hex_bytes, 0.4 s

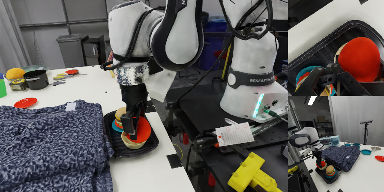R -35 354 452, 1 100 1, -33 1 -94, 58. Camera 416, -2 46 89, 100 5 0

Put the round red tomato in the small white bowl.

80080280B800800800CA7
